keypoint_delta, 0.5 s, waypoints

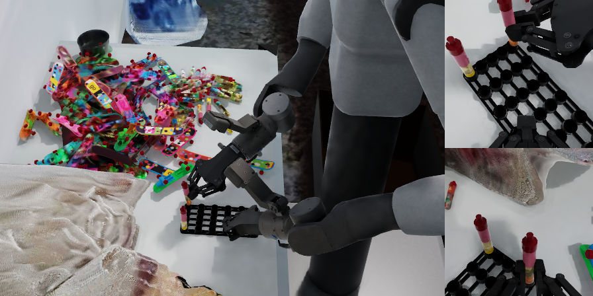R -71 964 910, -75 42 -51, -56 0 83, 9. L 7 986 848, -58 61 55, 69 0 73, 0. Camera 1010, 0 68 74, 100 0 0

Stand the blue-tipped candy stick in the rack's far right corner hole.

R498504500495499507506499492 L500499500500502500500502500
